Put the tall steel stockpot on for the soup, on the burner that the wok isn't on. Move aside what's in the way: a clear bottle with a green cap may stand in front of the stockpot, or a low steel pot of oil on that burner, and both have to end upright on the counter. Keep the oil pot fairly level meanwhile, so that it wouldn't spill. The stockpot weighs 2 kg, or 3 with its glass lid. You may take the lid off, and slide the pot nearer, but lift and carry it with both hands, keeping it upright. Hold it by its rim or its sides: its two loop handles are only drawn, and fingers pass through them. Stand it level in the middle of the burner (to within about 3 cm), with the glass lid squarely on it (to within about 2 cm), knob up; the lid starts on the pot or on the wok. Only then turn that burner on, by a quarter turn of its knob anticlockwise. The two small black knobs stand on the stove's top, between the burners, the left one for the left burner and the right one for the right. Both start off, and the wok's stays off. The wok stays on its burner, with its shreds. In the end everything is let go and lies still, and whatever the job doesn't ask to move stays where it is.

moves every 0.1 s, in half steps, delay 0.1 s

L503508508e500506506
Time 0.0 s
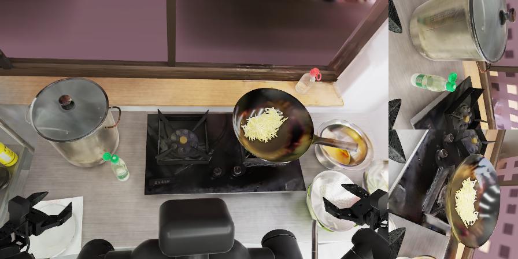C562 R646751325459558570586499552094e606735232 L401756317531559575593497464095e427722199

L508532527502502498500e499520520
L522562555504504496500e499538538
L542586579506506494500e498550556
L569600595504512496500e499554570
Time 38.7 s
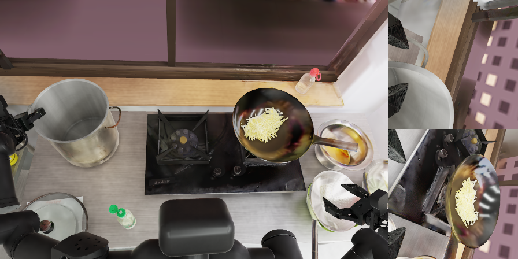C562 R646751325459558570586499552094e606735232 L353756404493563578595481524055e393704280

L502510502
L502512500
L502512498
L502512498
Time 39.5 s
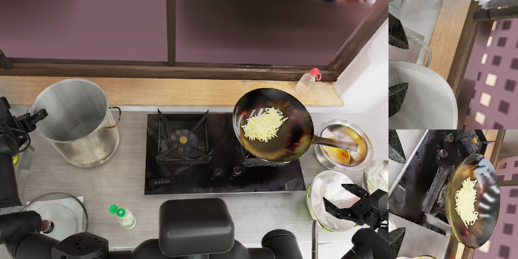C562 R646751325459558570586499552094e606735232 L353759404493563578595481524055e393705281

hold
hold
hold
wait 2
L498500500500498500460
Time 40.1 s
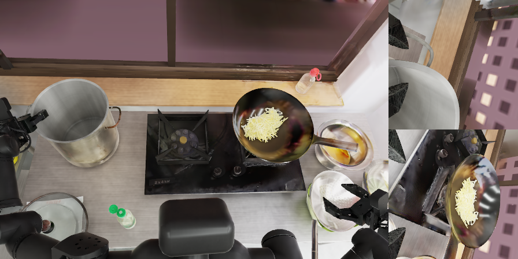C562 R646751325459558570586499552094e606735232 L354760404493563577595481524055e393706280

L498500500500498500460
L502500500500500500460
L502500500498500500471
L500500500498500500484
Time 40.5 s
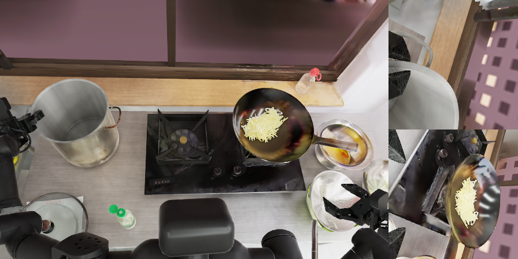C562 R646751325459558570586499552094e606735232 L353760404492563577595481525015e393706280

L502500502500500500487
L500500502500500500487
L500500502500500500487
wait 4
L509500491
L517500483
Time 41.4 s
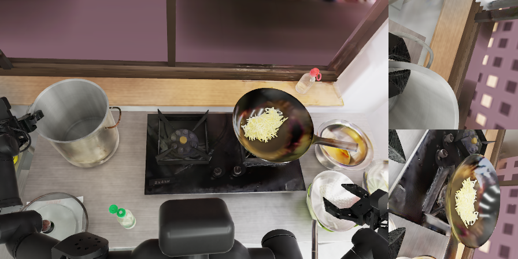C562 R646751325459558570586499552094e606735232 L353760404491563577595481526013e393706279

L522502476
L522502474
L520500474
L520500474500500500490
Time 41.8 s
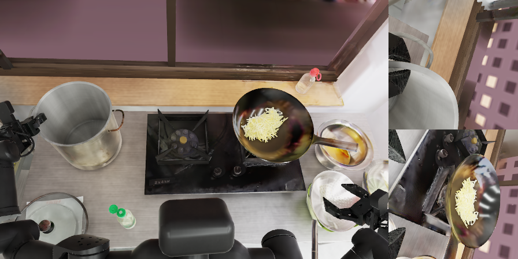C562 R646751325459558570586499552094e606735232 L357760400492563577595481526013e392708274

L518502477
L520502478
L520500476500498500490
L522502474
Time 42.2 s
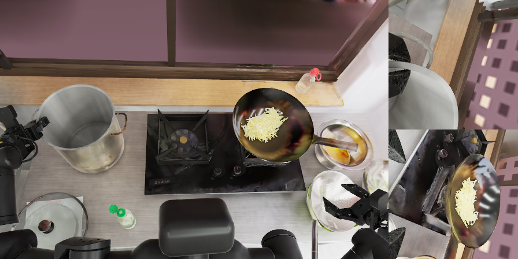C562 R646751325459558570586499552094e606735232 L361760396491563577594481527013e391710268

L524502476
L524500476
L524500476
L522502478
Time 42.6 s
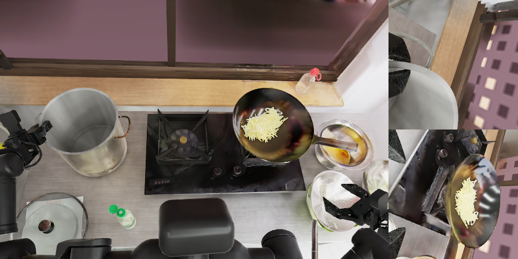C562 R646751325459558570586499552094e606735232 L365760390490563577594481527013e391712262

L522502478
L522500478498500500490
L524500476
L526500478
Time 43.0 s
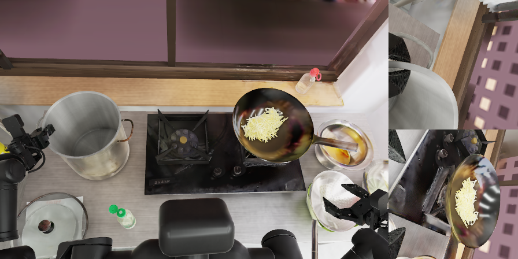C562 R646751325459558570586499552094e606735232 L369760386489563577594482528013e391714257

L526500478500500498490
L522500478
L521500480
L517500487
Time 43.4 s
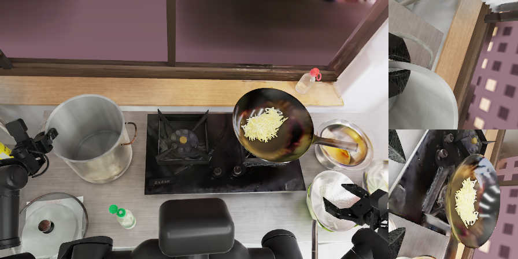C562 R646751325459558570586499552094e606735232 L372760383489563577594481529012e392716253

L515500487
L517500487
L517500485500500500490
L517500487
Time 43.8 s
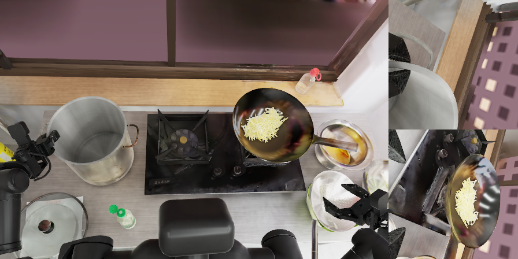C562 R646751325459558570586499552094e606735232 L375760380489563577594481529012e393717250

L515500489
L515500489
L515500489
L513500491
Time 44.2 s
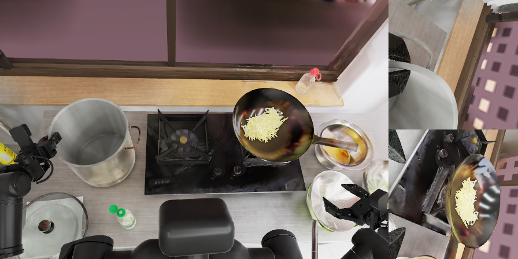C562 R646751325459558570586499552094e606735232 L376760378488563577594481530012e394718248

L511500491
L511500491
L511500491
L511500491
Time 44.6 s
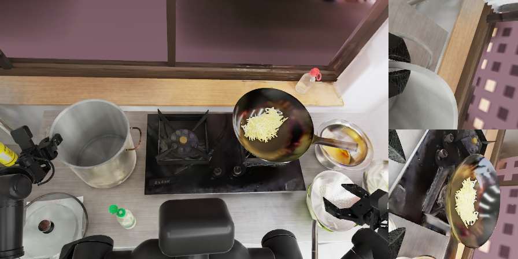C562 R646751325459558570586499552094e606735232 L378760377489563577594481529012e394719247

L513500491
L514500493500500500490
L512500493
L511500491
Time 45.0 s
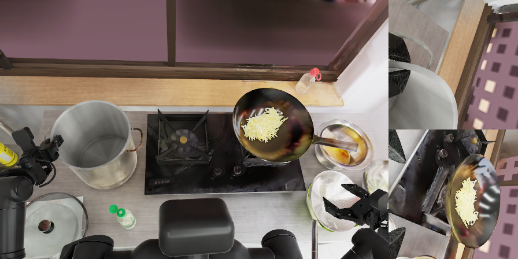C562 R646751325459558570586499552094e606735232 L379760376488563577594481530012e395720245

L511500491
L512500493
L510500495
L508500497
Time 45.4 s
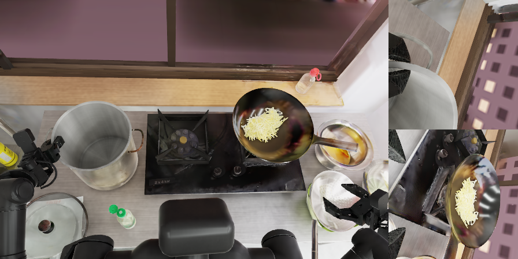C562 R646751325459558570586499552094e606735232 L380760374488563577593481530012e396721244

L506500498
L506500498
L506500498
L504500500
hold
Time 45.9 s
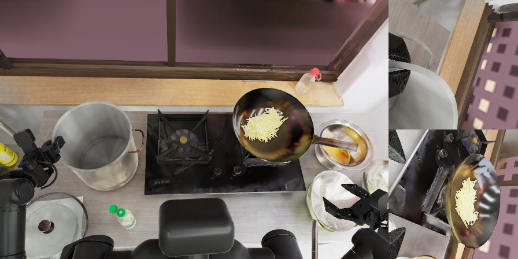C562 R646751325459558570586499552094e606735232 L380760374488563577594481530012e396721244

hold
L509500491
L515500485500498500490
L517500483
L515500485
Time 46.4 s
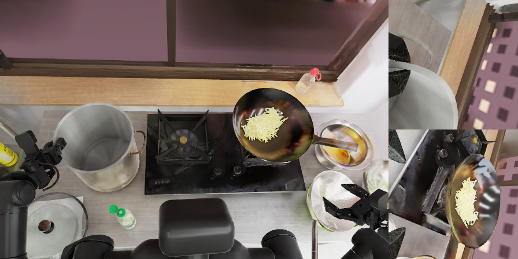C562 R646751325459558570586499552094e606735232 L382760372488563577593481530012e397722242

L513500487
L511500487500498500490
L509500487
L507500489
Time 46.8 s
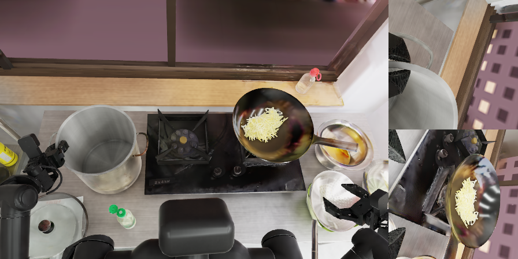C562 R646751325459558570586499552094e606735232 L385760369487563577593481531012e398723240

L505500492
L506500494500498500490
L506500494
L506500494
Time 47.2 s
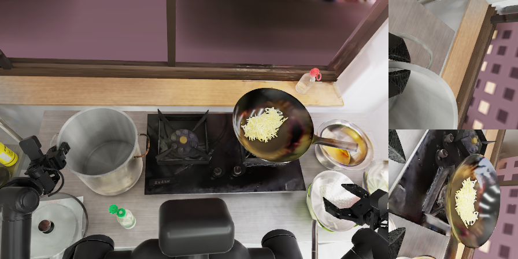C562 R646751325459558570586499552094e606735232 L386760368487563577593481532012e399724238

L506500494
L506500494
L506500494
L506500494500498500490
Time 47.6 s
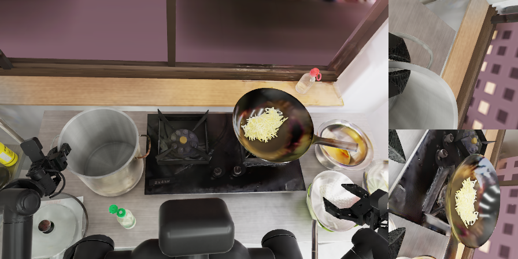C562 R646751325459558570586499552094e606735232 L388760366487563577593481532012e400725237

L506500494
L506500494
L506500494
L506500494
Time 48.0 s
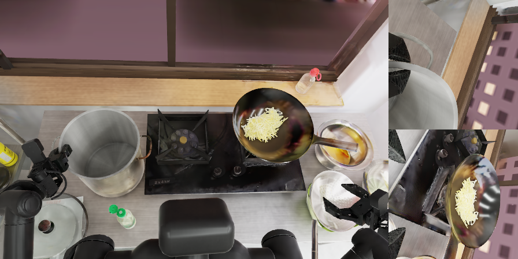C562 R646751325459558570586499552094e606735232 L389760365486563576593481532012e401725236

L504500494
L502500496
hold
hold
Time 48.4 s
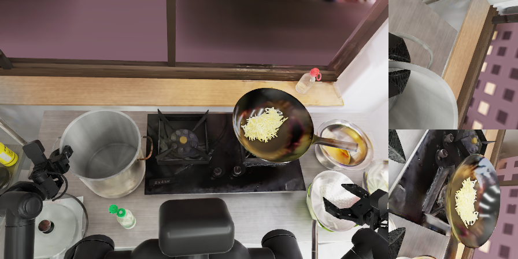C562 R646751325459558570586499552094e606735232 L390760364487563576593481532012e401725235

hold
R496500506e500500502
R490500523504498500500e500502506
R477498548508496499500e501502512
R463496569510494501500e503504518
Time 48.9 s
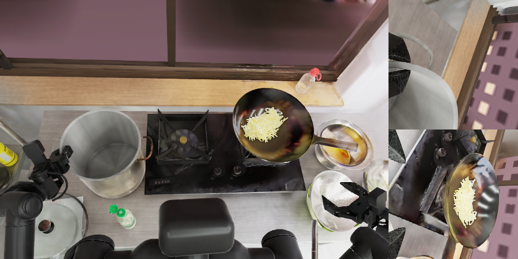C562 R645751330458556571585497552094e606735233 L390760364486563576593481532012e401725235

R446494588514494501500e504504522
R431490603516492503500e502506526
R414488613516490505500e502506532
R398484620519492507500e503506536
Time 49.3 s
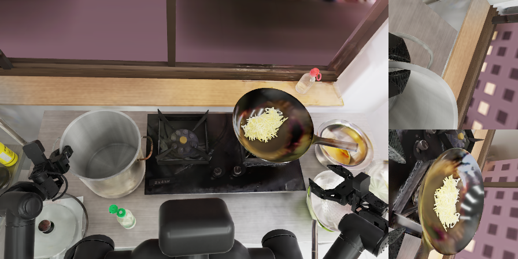C562 R632750350455547576583493555094e606737238 L390760364486563576593481532012e401725235

R380482621519492509500e501506536
R364480616517490511500e501506540
R352478609515490511500e501504542
R343480598513492513500e501504540
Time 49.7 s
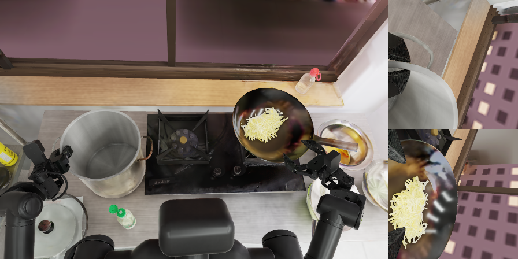C562 R606746375449533579582492557094e606738246 L390760364486563576593481532012e401725235

R334482582511492515500e499504540
R330488567507492516500e499502538
R327494551501492516500e499502540
R328502533497494514500e499500538
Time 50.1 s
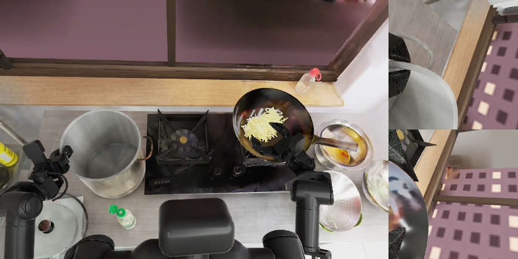C562 R578744388444524579581498558094e606738252 L390760364486563576593481532012e401725235

R335508518497494512500e498500534
R342516502493494511500e498500532
R355522489489496509500e498498530
R366526476488494505500e500498526
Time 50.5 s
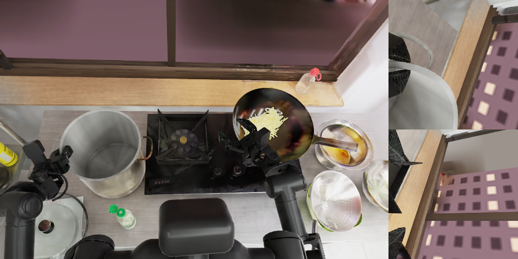C562 R542747391441522577580510559094e605739259 L390760364486563576593481532012e401725235

R381532467488494503500e500498522
R397534463488496501500e499498520
R413536460488498499500e499498518
R429532461488498499500e501498514
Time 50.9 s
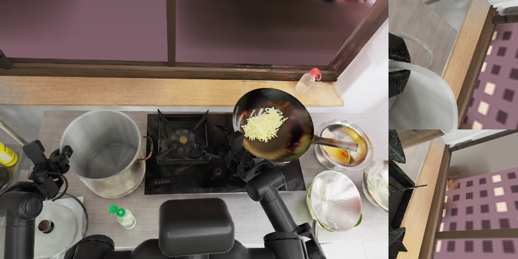C562 R523753386439527575579515559094e605738263 L390760364486563576593481532012e401725235

R445528466490496499500e501498512
R462518475494496498500e501498508
R479510485e502498506
R491504493e502498502
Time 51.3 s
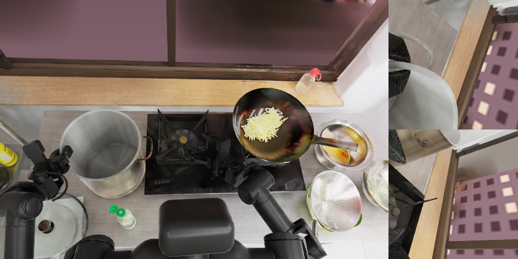C562 R513759379438532572578519559094e605738265 L390760364486563576593481532012e401725235

hold
hold
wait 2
R492496505500502500500e496502506
R471484514498504506500e486504523
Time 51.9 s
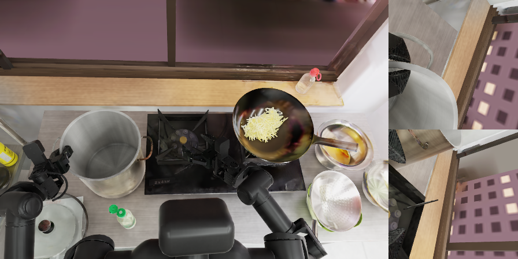C562 R513759379439533572579518558094e604738267 L390760364486563576593481532012e401725235

R440468524495504514500e473504546
R412454534493506519500e459502569
R390444538489506521500e448496588
R372440533487504519500e439486603
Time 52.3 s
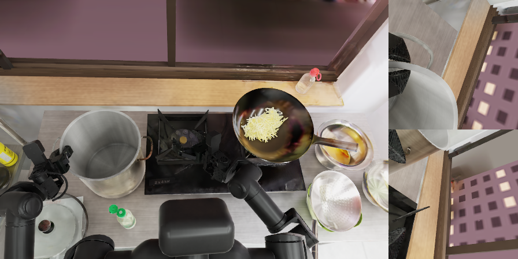C562 R500754384439531573579530553094e599738276 L390760364486563576593481532012e401725235

R366440528485504511500e432472613
R363448516482502503500e427456620
R370456505484502495500e424440618
R389470496483504483500e426426610
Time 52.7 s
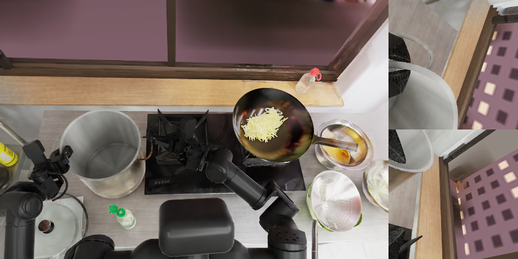C562 R475746388441538571580542544094e586732297 L390760364486563576593481532012e401725235

R413480492486504475500e429418597
R439484494490504471500e434414583
R466490496494508468500e443418566
R484488501498508472500e451428550
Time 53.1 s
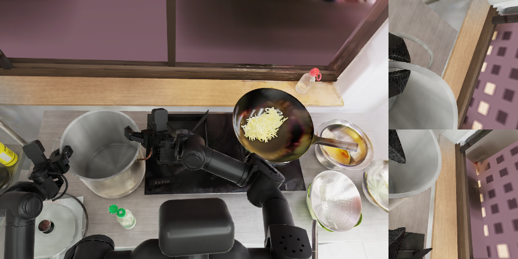C562 R462746386454557568589532534094e573717314 L390760364486563576593481532012e401725235

R492490503500506478500e464444533
R498492506501504486500e477464520
R496494502502502494500e489484509
R498496500
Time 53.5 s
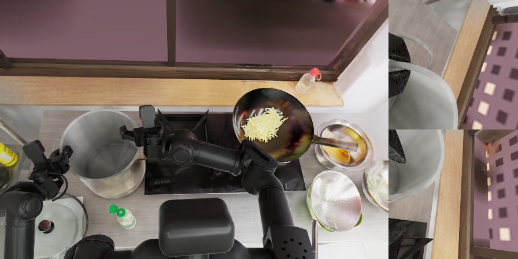C562 R461745386465563569594520529094e567707321 L390760364486563576593481532012e401725235

R496498498
R496498498
R496498498
hold
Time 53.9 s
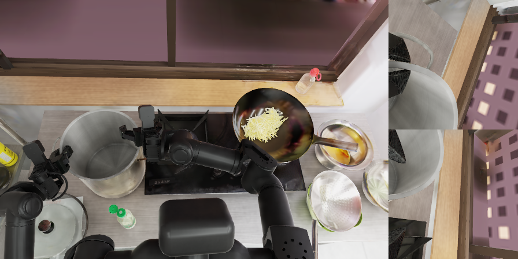C562 R461745386466563570594519529094e566707321 L390760364486563576593481532012e401725235

hold
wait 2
R498512500500498500460
R496524498500498500460
R498530498500500500464
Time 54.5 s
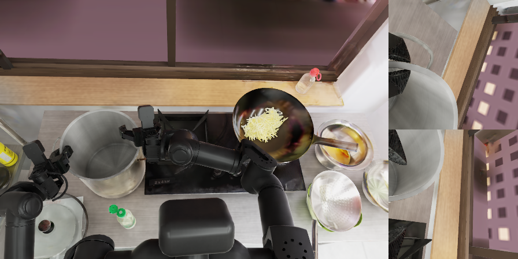C562 R460746387465563569594519530077e566707321 L390760364486563576593481532012e401725235

R496528496500500500478
R496524496500500500493
R496522498e498494502
R498518498e498492504
